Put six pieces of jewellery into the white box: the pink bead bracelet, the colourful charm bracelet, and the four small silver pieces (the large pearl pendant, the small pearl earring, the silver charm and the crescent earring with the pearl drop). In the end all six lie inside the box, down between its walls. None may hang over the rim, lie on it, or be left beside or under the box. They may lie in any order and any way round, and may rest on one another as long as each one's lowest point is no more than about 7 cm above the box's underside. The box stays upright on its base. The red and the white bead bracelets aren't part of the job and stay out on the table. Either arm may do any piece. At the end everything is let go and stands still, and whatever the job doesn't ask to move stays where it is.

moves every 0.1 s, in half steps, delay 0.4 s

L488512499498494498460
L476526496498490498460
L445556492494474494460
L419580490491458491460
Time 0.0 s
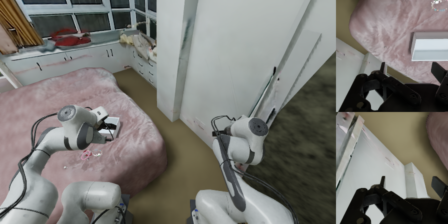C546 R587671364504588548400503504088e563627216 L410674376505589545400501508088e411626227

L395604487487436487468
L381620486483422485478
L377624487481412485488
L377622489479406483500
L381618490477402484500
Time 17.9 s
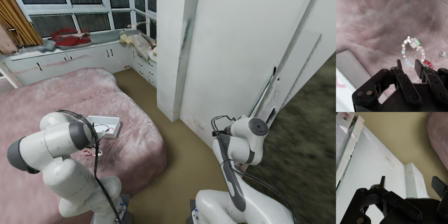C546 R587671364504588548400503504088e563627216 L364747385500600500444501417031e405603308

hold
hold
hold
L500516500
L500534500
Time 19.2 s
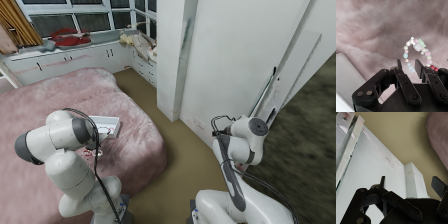C546 R587671364504588548400503504088e563627216 L364758385500600500444500417031e402607317

L498512504
L498512502
L500514502
L500514502
L500510502
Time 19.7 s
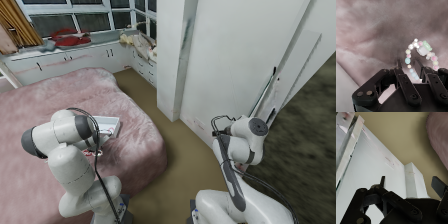C546 R587671364504588548400503504088e563627216 L364765386500600499443499418031e399610323

L498508502
L498508502
L498508502
L498508502
L498508502
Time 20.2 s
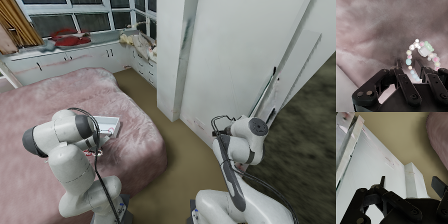C546 R587671364504588548400503504088e563627216 L364766386500600500443499418031e399611325

L498508500
L500508500
L500508500500500500469
L500508500500500500469
L500508498500500500471
L498510494500500500481
L504504494500500500491
L504504496500502500492
L504504496500500500492
L504504496
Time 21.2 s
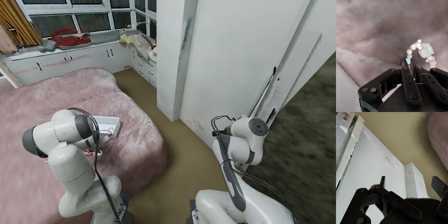C546 R587671364504588548400503504088e563627216 L363766386500600500443500418009e399611325

L504504496
L504504496
L504504496
L504484496
L504466496
L504420496500502500492
L504372494
L504324494498520500492
L503290490498536500492
L496282500498554502492
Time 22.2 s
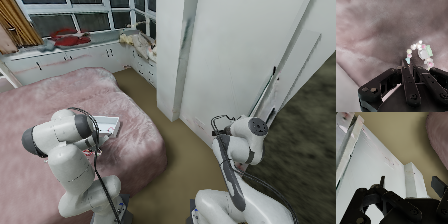C546 R587671364504588548400503504088e563627216 L363765386500600500443500418009e399610323

L489288509498566502492
L471324544498576502492
L455362575496580504492
L440412611494584504492
L430452637492586503492
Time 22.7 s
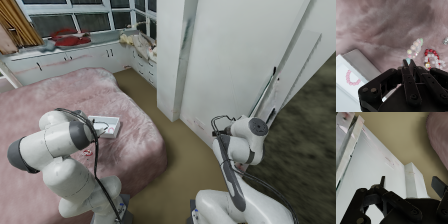C546 R587671364504588548400503504088e563627216 L363738391501600502429502429009e405603308

L425488652490578503492
L423508658488572501492
L432514643490556501492
L443510628492542499492
L459500595492526499492
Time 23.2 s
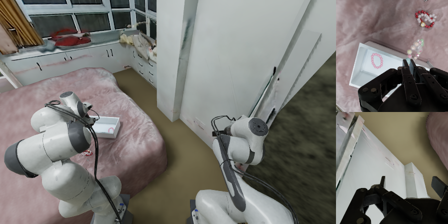C546 R587671364504588548400503504088e563627216 L356715406500600505405501469009e407602305

L469490566494514498492
L480484533494506498492
L489478513
L496478498
L499476492
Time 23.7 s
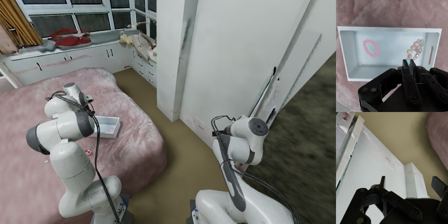C546 R587671364504588548400503504088e563627216 L344719433499600502400499505009e397614329

L501478488
L501480488
L499482488
L499486490
L501490492
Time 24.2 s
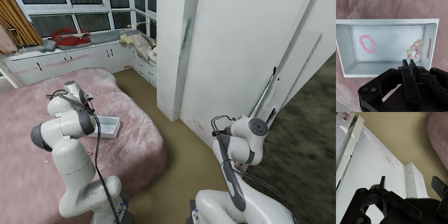C546 R587671364504588548400503504088e563627216 L342720437500600502400500507009e395618334

L502494494
L502496494
L502498496
L502498496
L502500496
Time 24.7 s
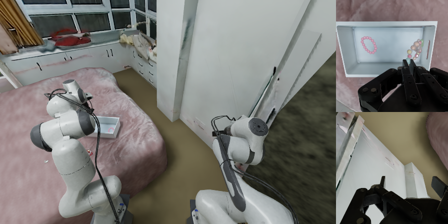C546 R587671364504588548400503504088e563627216 L342718436501600500400501506009e395618334

L502502496
L502502496
L502502496
L500502496
hold
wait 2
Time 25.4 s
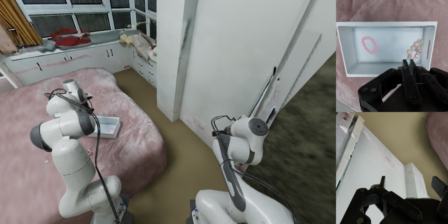C546 R587671364504588548400503504088e563627216 L342717436501600500400501506009e395617333

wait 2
L495518512
L491536521
L490586527
L488632533
L488674529
L490696525
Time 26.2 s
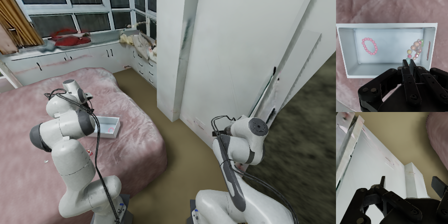C546 R587671364504588548400503504088e563627216 L342717435501600499400501506009e395618334

L491684521
L491662519
L491622517
L491592517
L489558517
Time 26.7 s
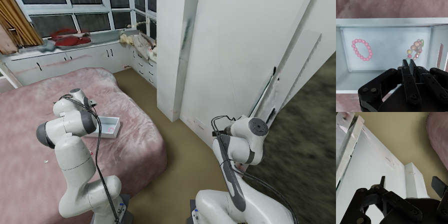C546 R587671364504588548400503504088e563627216 L342741437500600499400500507009e392625340

L489538519
L489526519
L489522519
L491522519
L491526519
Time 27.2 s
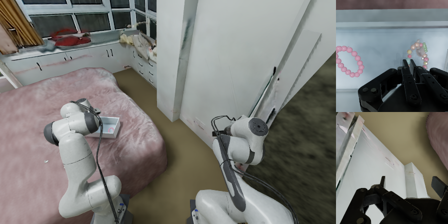C546 R587671364504588548400503504088e563627216 L342761437500600498400500507009e389633347

L491528519504498500514
L489530519504498500513
L491526519502498500513
L491522517
L491518517
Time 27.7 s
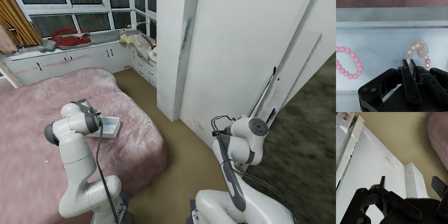C546 R587671364504588548400503504088e563627216 L342762437500600499400500507009e389634348

L489514519
L489514519
L491514517
L495512510
L496508506
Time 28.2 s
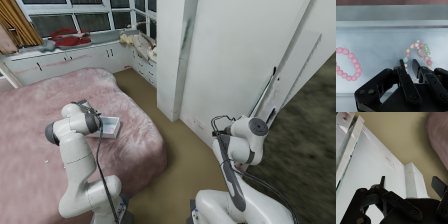C546 R587671364504588548400503504088e563627216 L342764437499600499400499507022e388635348

L500502504
hold
hold
L504500498
L504500498
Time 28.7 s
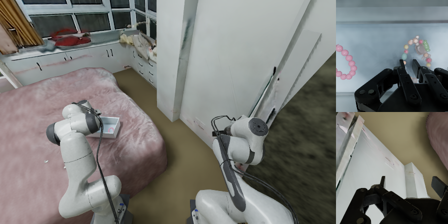C546 R587671364504588548400503504088e563627216 L341766439499600500400499507022e388637350

L504500498
L504500498
L504500498
L504500498
L504500498
L504500498
L504500498
L504500498
L502500496
L502500496
L502500496
L502500496
L502480496
L502458496
L502408496500502500514
L502360496500502500514
L518330495500498500511
L533320492500494500500
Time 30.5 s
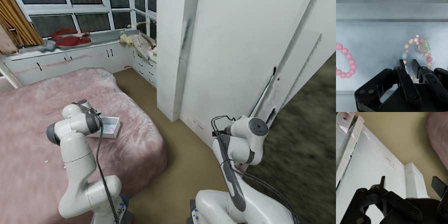C546 R587671364504588548400503504088e563627216 L341766440499600500400499506022e388637349

L573354489498490502500
L609392486498486502500
L651442485496480502500
L675474484496476504500
L685492483496472504500
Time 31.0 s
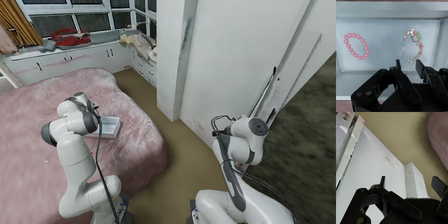C546 R587671364504588548400503504088e563627216 L343744442501600501400501505035e391628344

L683496485498468506500
L676498489503466508500
L670502492503466510500
L664514492503468510500
L660528497503468510500
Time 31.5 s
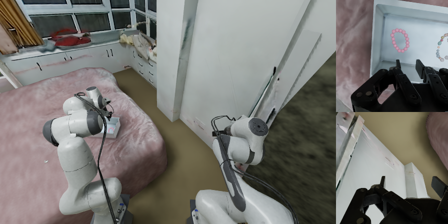C546 R587671364504588548400503504088e563627216 L371736442503600499400503493035e401620339

L652542499505472510500
L645554506505474508500
L621556511505480508500
L601554517507484508500e552528528
L566542519507490508500e542524523
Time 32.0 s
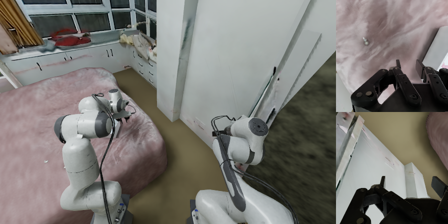C546 R587671364504588548400503504088e563627216 L412741441503600497405502470035e414618338

L542528523507496508500
L514510525506498506500
L496498528506498506500
L486492529506498506500
L486492527506500506500
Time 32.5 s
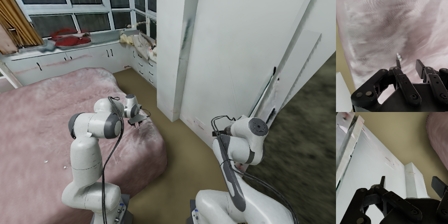C546 R587671364504588548400503504088e563627216 L437751439502600497409501460035e422621342

L490492525506500506500
L492494525506500506500
L493494521504500504500
L493498515
L495500508
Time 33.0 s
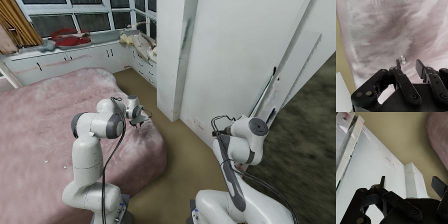C546 R587671364504588548400503504088e563627216 L439752439502600497409500459035e424622343

L496502504
hold
hold
hold
hold
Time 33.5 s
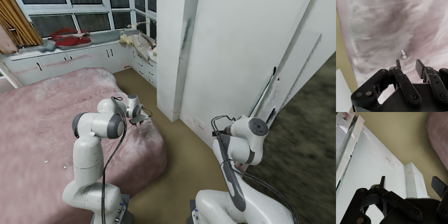C546 R587671364504588548400503504088e563627216 L438751442500600499409500459035e424622343

hold
L500516498500492500500
L502534500500482500500
L502554500500478500500
L502566500500476500500
L504562500500482500500
L504550502500490498500
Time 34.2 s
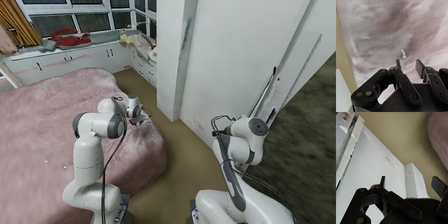C546 R587671364504588548400503504088e563627216 L438752442500600499410499457035e425623344

L504532504
L502520504
L502512504
L502512504
L502512502
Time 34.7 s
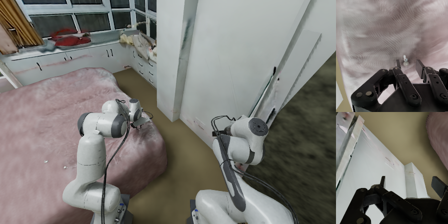C546 R587671364504588548400503504088e563627216 L438762442499600499415498448035e426627347

L504514502
L504512502
L504508502
L504506502
L504506502
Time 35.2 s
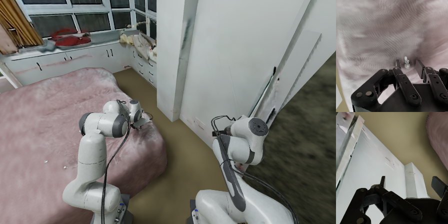C546 R587671364504588548400503504088e563627216 L438765442498600499415498448035e426629349

L504506502
L504506502
L504506502
L504506500
L504506500
L504506500
L504506500500500500465
L502506500500500500465
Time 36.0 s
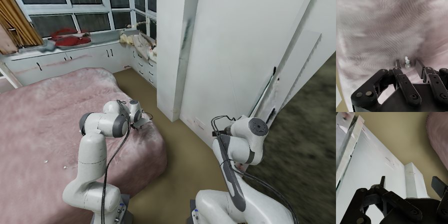C546 R587671364504588548400503504088e563627216 L438766442499600499415499447035e426629349

L504508498500502500468
L506508496500502500478
L506506496500502500488
L506506496500502500491
L506506496500502500491
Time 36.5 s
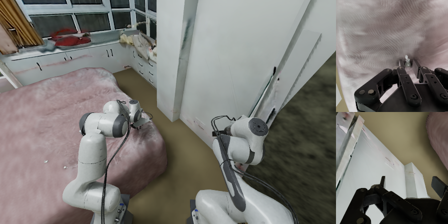C546 R587671364504588548400503504088e563627216 L437765443499600500416499446018e426629349

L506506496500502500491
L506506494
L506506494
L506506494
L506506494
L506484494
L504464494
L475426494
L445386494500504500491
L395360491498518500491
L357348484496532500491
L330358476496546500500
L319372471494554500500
